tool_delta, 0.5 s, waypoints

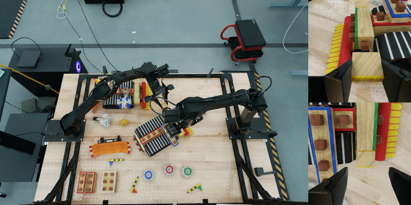R 144 876 282, 0 100 1, 86 0 51, 48. L 60 926 429, 44 52 -73, -87 3 -50, 31. Camera 1016, 0 90 43, 100 0 0

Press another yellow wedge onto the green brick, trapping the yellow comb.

R500500500500500500501 L499499534500501495469
